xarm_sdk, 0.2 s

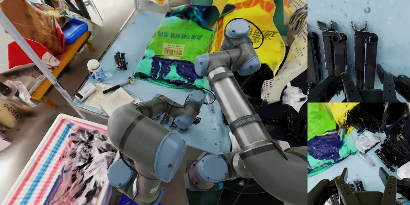R 465 -319 330, 21 -16 -97, -70 -72 -4, 71. L 309 -162 27, 2 2 -100, -42 -91 -3, 55. Camera -120 48 1013, 51 -1 -86, -4 -100 -2
right.set_servo_cartesian([464.8, -319.2, 330.2, -177.9, -14.9, -44.8])
right.set_gripper_position(684)
left.set_servo_cartesian([308.8, -161.8, 27.3, -178.5, -0.6, -25.0])
left.set_gripper_position(535)

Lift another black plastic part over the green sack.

right.set_servo_cartesian([464.7, -319.2, 330.1, -177.8, -14.8, -44.9])
left.set_servo_cartesian([308.7, -161.7, 32.1, -178.5, -0.6, -25.0])
left.set_gripper_position(585)
